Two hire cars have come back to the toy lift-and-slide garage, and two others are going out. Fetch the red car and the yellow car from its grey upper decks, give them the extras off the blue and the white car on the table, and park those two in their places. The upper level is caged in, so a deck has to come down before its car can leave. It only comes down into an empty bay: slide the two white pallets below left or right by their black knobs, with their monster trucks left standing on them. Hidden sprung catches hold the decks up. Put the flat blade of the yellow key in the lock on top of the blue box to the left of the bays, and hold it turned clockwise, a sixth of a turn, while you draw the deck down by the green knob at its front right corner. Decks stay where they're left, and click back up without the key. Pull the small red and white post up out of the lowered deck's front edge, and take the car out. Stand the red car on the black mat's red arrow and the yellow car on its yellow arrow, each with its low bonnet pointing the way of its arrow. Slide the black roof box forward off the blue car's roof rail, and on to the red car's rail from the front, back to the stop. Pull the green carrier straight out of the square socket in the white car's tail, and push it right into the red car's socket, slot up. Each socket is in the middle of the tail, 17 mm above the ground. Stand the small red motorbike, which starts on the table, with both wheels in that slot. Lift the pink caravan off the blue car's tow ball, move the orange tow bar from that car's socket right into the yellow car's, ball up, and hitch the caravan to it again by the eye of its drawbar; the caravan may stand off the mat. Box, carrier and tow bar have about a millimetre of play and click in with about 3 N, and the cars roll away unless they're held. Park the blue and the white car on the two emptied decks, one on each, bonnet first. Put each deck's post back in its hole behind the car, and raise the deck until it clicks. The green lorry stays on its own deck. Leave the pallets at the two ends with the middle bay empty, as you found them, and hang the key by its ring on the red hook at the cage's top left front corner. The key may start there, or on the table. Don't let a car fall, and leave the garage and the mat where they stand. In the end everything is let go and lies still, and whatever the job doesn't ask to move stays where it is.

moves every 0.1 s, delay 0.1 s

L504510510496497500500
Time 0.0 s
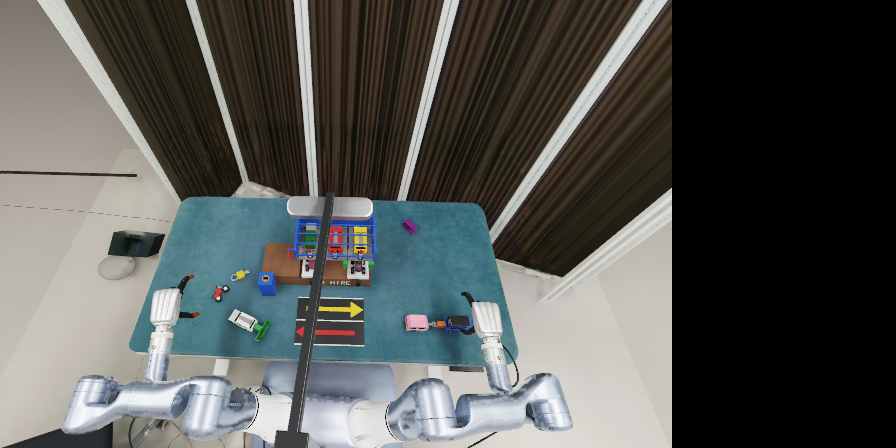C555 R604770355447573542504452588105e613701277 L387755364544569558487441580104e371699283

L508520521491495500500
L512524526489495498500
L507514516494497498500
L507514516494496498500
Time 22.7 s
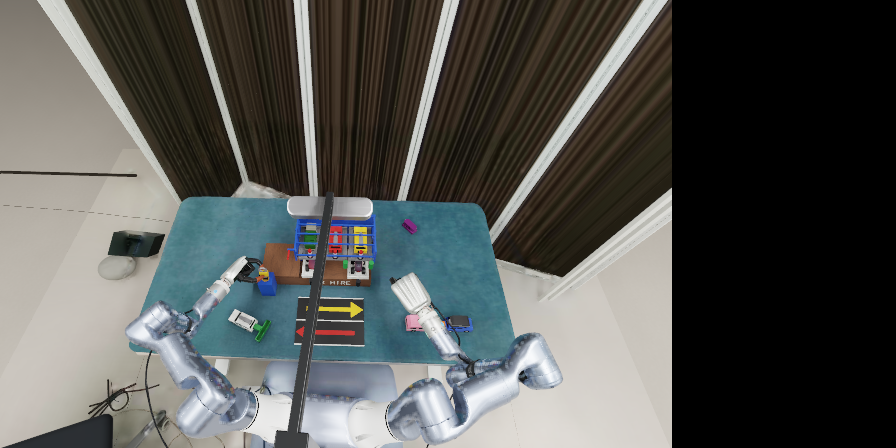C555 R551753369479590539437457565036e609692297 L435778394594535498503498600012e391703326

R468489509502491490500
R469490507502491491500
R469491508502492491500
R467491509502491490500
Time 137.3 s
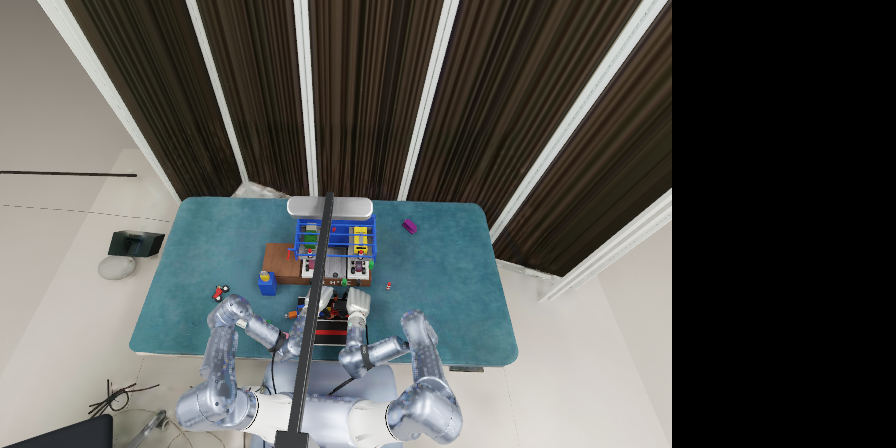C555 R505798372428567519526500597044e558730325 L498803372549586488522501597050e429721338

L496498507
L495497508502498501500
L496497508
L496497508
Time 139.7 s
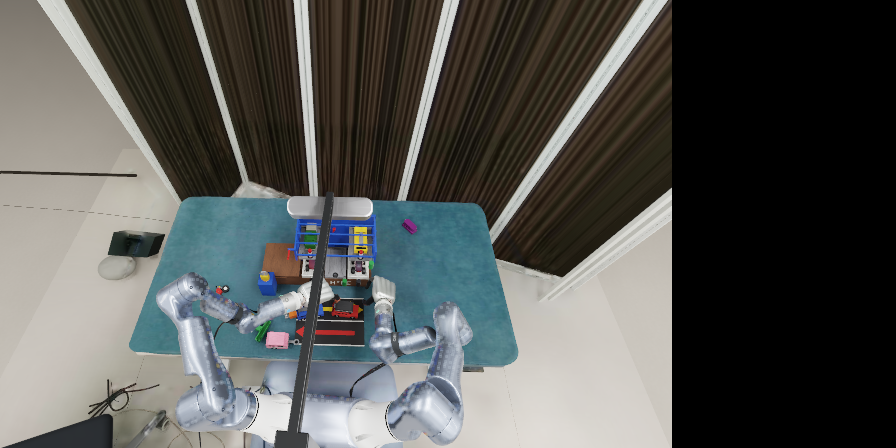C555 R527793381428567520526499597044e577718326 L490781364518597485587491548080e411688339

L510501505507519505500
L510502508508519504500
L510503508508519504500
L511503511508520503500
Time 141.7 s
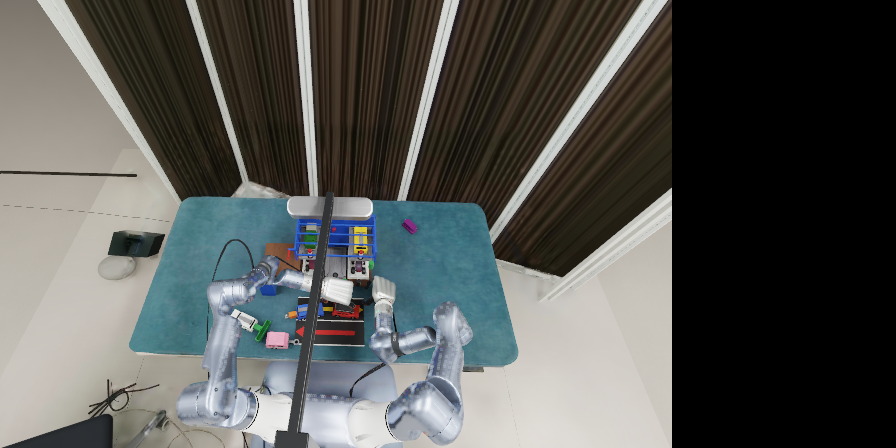C555 R527793381428567520526499597044e577718326 L503792373500600500598500479080e436701343

L499500501
L498500501
L498500501
L499500501
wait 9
R504495500 L504500499500498500500
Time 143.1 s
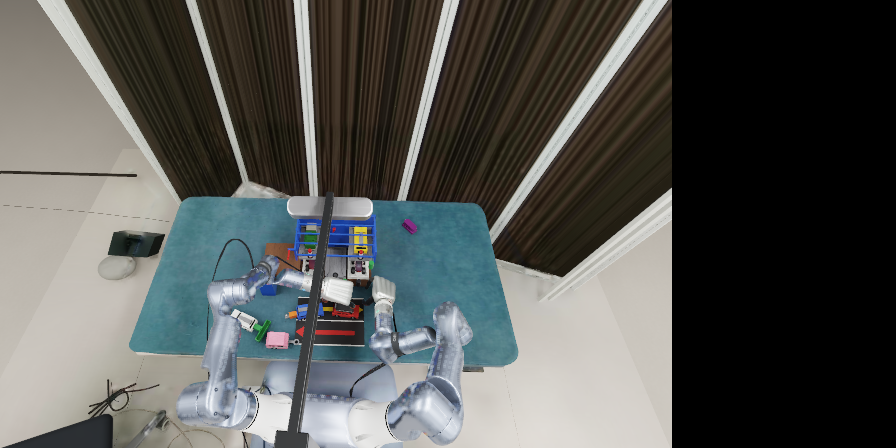C555 R527793381428567520526499597045e577718326 L503792373500600500598500479080e436701343

R507490500 L507500498500496500500
R509489501 L508500498499496500500
R508491501 L506500499499497500500
R507493501 L506500499500497500500
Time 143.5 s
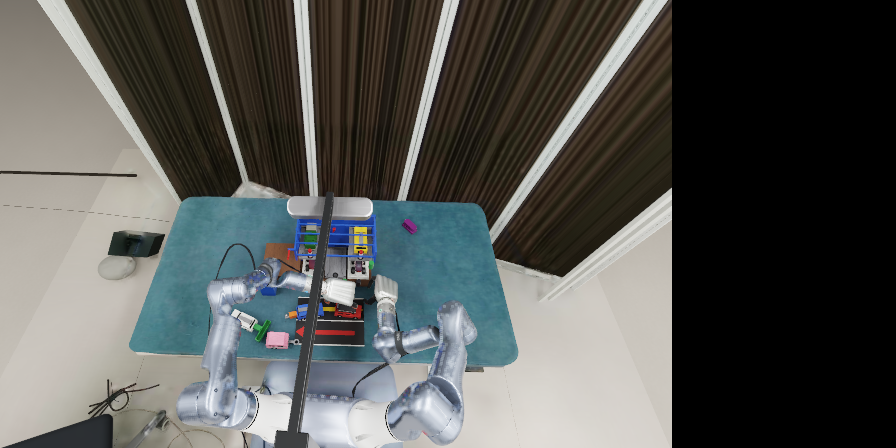C555 R529790380428567519526500597045e579716326 L505792372500600500598500482080e437699343

R506493501 L505500498500497500500
R506493500 L505500498499497500500
R506493500 L505500499499497500500
R505495500 L504500499
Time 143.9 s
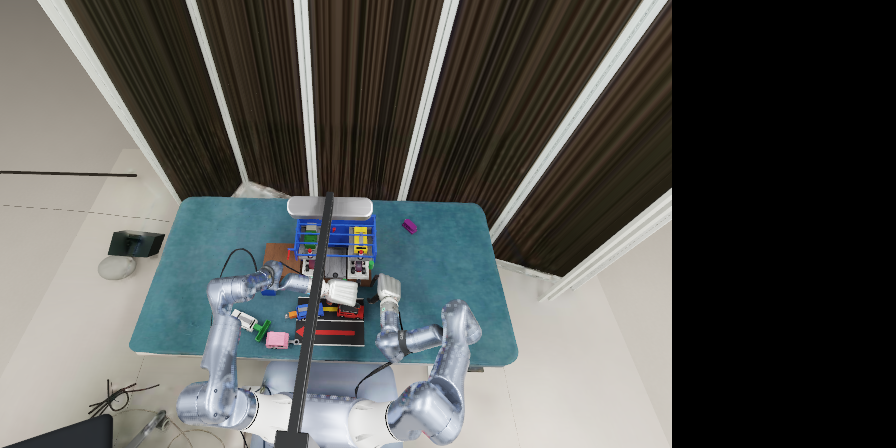C555 R531787380428567519526499597045e581713325 L507792372500600500599500485080e437698343

R503497501 L502500499
R501499500
hold
hold
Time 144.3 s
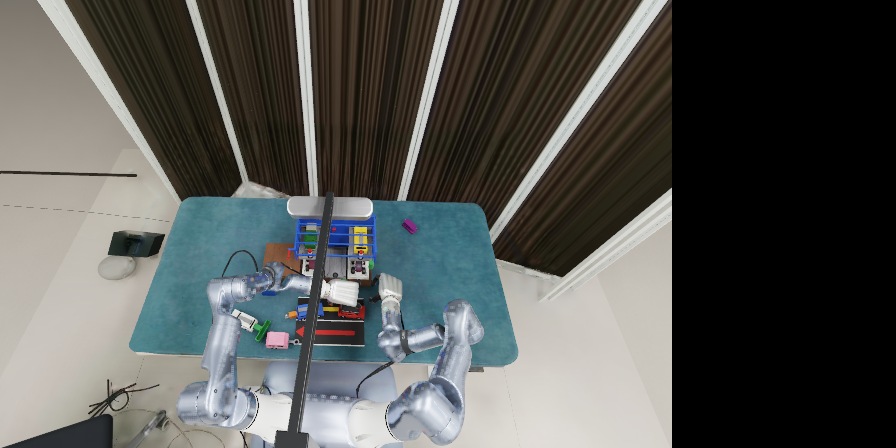C555 R532787380428567519526499597045e582712325 L508792371500600500599500487081e437698343

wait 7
R504500500 L504500500
R507500500 L508499499500499500500
R508500500 L509500499
R506500500 L508500499
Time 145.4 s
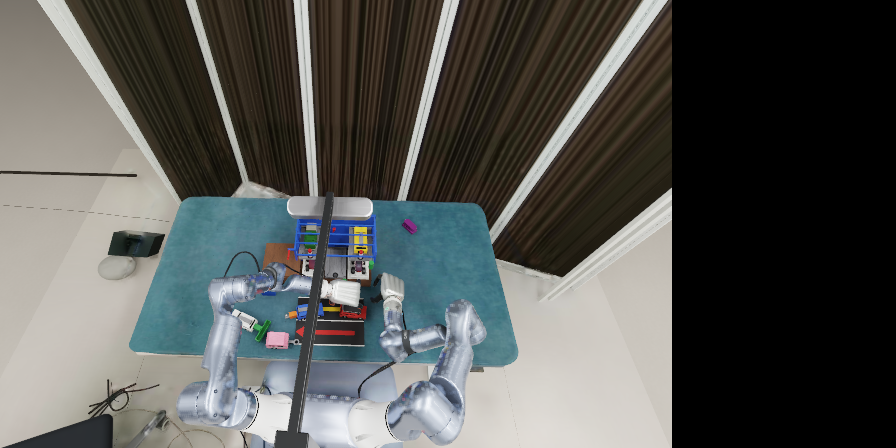C555 R534786380428567520526499597045e583712325 L509792371500600500599500487081e438698343

R506500500 L508500499
R506501500 L508500499
R505501499 L507500500
R502500499 L504500500
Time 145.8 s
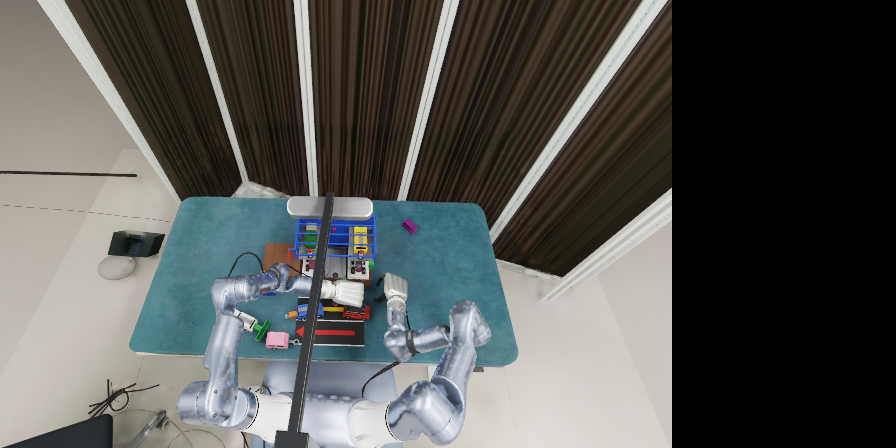C555 R537786380428567520526499597045e585711324 L512792371500600500599500488081e440698343

hold
hold
hold
R503495500 L505500499500499501500
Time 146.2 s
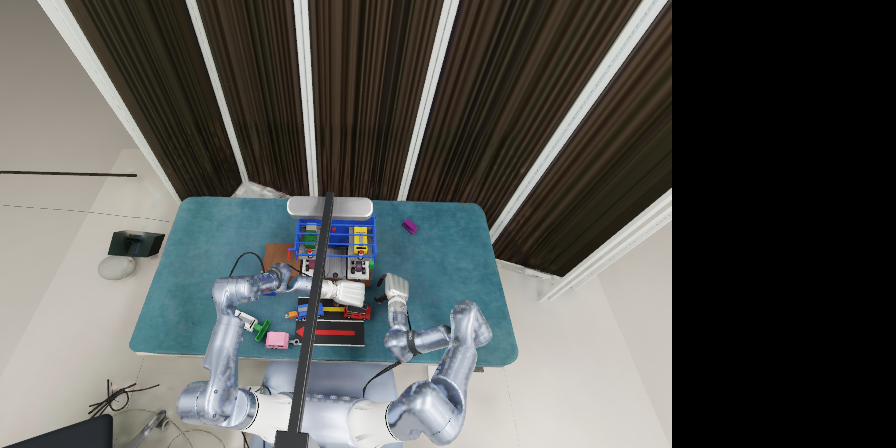C555 R537786380428567520526499597045e586710323 L513792371500600500599500488081e440698343

R507491500 L509500499
R508491501 L510500499500499502500
R506493500 L509499500
R505494500 L507499500
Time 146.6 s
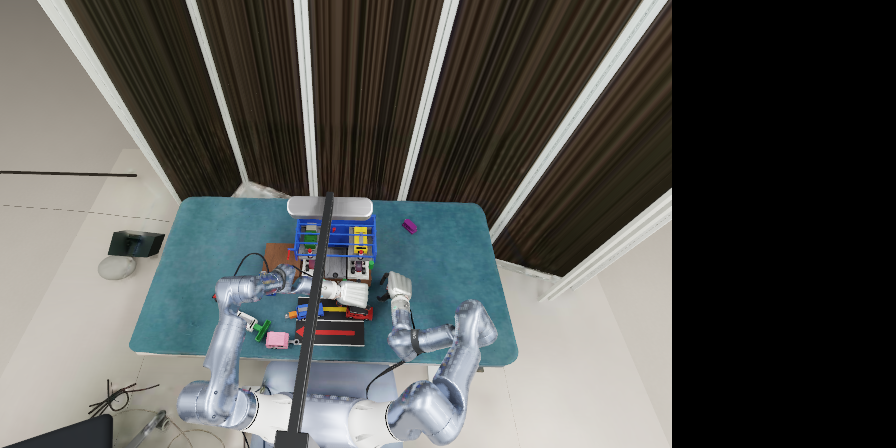C555 R539783380428567520526499597045e588707323 L516792370497600500599503489081e443697343

R505494500 L506499500501500501500
R505494500 L507500500
R505495500 L506500500500500502500
R503496500 L504500500
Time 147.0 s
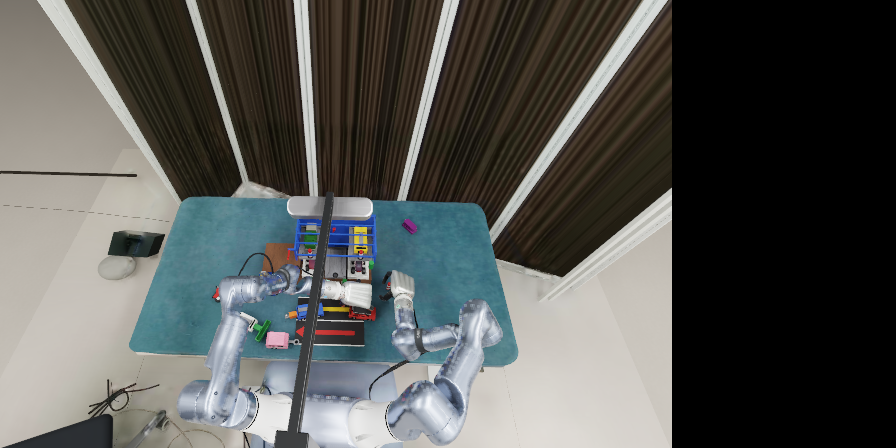C555 R541781380428567520526499597045e590704322 L518792370496600500599504489081e445696343

R501498500
hold
hold
hold
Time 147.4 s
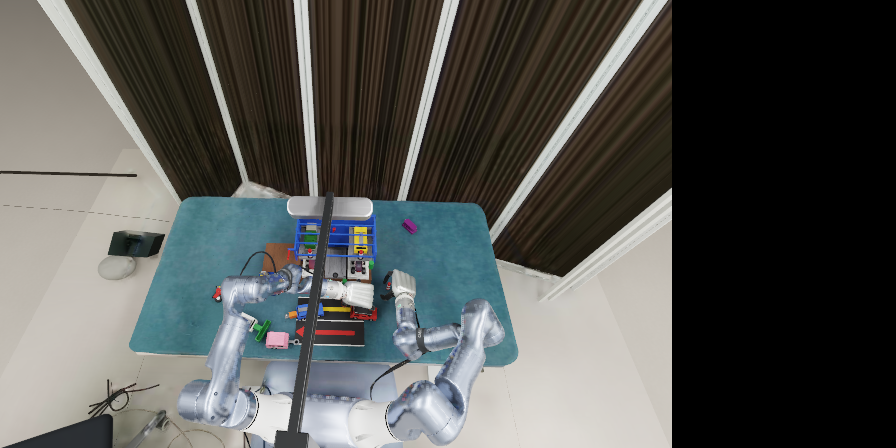C555 R542780380428567520526499597045e591703322 L519792370495600500599505489081e446696343

R504500499 L504500500
R507500499 L508500499
R508500500 L509500499
R507501500 L508500500
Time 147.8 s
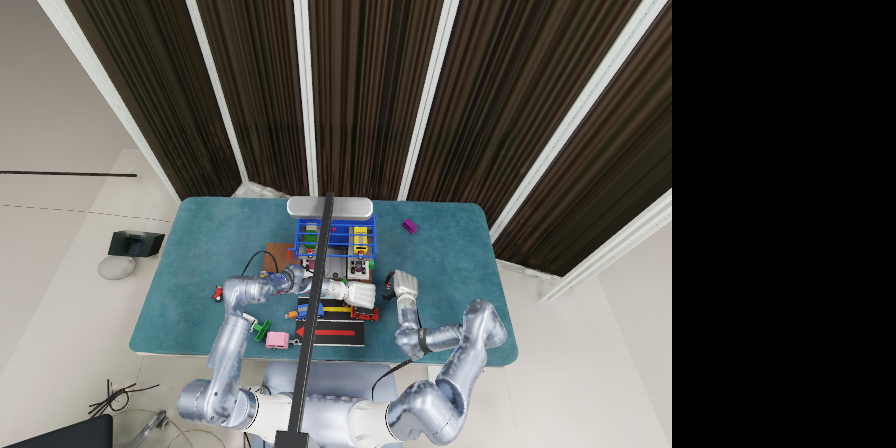C555 R544780380428567520526499597045e592703321 L521792370495600501599505489081e447696342

R507500500 L508500500
R508500500 L508500499
R507500501 L507500499
R504501500 L504500500
